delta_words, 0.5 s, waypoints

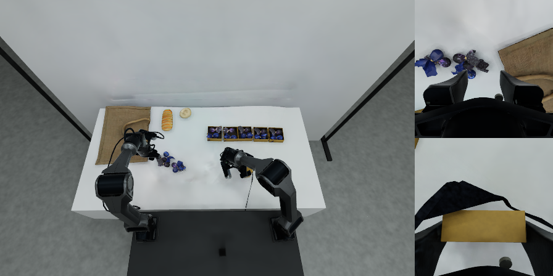R 194 1046 408, 47 88 13, 23 2 -97, 85. L -295 983 441, -3 99 13, -94 -7 33, 50. Camera 1141, 0 88 48, 100 0 0

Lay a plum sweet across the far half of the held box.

R left 38 up 11 away 13 tipaway 15 ccw 3 tipleft 21 close 2 L right 3 down 4 ccw 4 open 1
